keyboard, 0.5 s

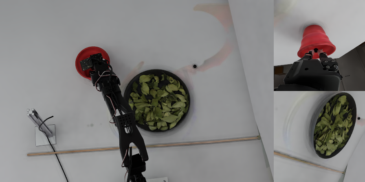R -142 1254 517, -33 74 58, -94 -17 -31, 9. Camera 1358, 0 94 34, 100 0 0

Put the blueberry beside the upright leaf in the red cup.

> r1 w1 z14
